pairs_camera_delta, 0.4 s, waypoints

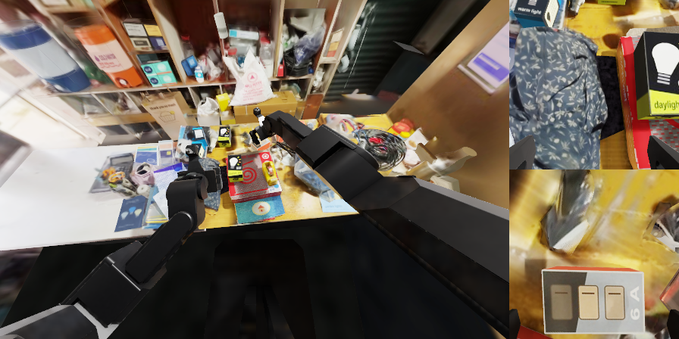R 35 -165 714, -25 15 96, 82 -50 29, 97. L -167 22 490, -8 -18 98, 99 -11 6, 73. Base. Camera 629, 0 -50 -86

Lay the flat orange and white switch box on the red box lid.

R: position x=-1 y=+4 z=+12 rotation rx=-0.3 ry=+0.1 rz=+0.4 grip=+1 | L: position x=+0 y=+0 z=+0 rotation rx=+0.1 ry=-0.1 rz=+0.1 grip=+1 | base forward=+0 left=+0 turn_left=+0.0
